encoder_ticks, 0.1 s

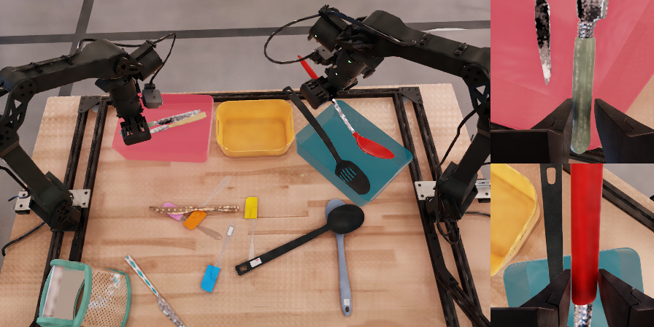R joints -42 101 86 -62 3 13, 259 -192 165, 19 14 -97, 56 -83 -1, 18. L joints 51 97 69 -67 -3 31, 218 295 101, -4 8 -100, -94 -33 1, 15. Camera -291 3 902, 45 1 -90, -2 -100 -2
1570,3195,3026,1338,2088,2197,18,2630,3152,2828,1289,2015,2405,15

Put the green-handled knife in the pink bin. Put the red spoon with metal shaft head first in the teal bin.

1570,3191,3019,1345,2087,2195,11,2630,3152,2827,1289,2015,2405,8
